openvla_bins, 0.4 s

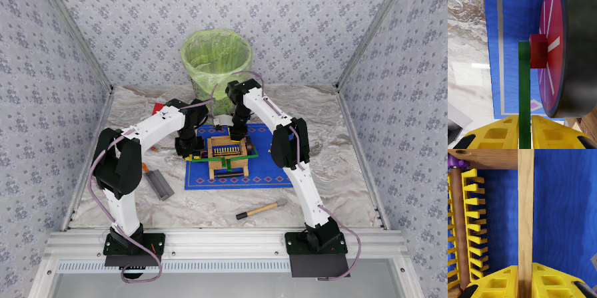R 37 -47 941, -24 64 73, -8 -76 65, 8. L -116 31 866, 5 59 80, 99 -11 2, 8. Camera 853, -1 -50 -87

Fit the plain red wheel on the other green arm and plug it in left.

128 128 128 128 128 128 0 128 128 128 128 128 128 0
